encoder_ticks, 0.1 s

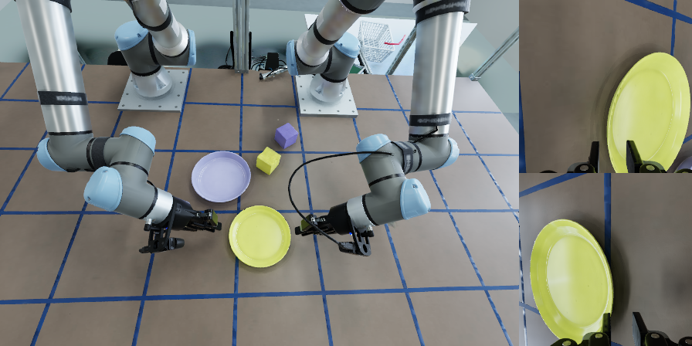R joints 91 -57 101 -138 -53 2, 617 -63 65, -1 61 -80, 0 -80 -61, 22. L joints -80 -122 -101 -53 53 11, 628 187 60, 0 -62 -78, 0 -78 62, 26. Camera 814 22 708, -50 6 -86, 2 100 6
3087,1401,3198,480,1448,2074,22,1136,658,895,1441,2649,2172,26

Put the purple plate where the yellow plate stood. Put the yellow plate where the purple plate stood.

3042,1244,3393,459,1372,2024,22,1136,658,895,1441,2649,2172,26
